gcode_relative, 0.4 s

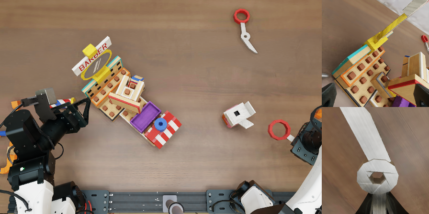R 158 -392 148, 13 -9 -99, -80 58 -16, 15. L 265 225 170, 81 -36 -46, -4 -82 57, 79. Camera 32 -2 896, 29 -1 -96, 0 -100 1

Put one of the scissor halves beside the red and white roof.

T1 G91 G1 X1.4 Y52.9 Z43.8 A-2.5 B-3.1 C11.7 S0.0
T2 G91 G1 X0.0 Y0.0 Z0.0 A0.0 B0.0 C0.0 S79.6
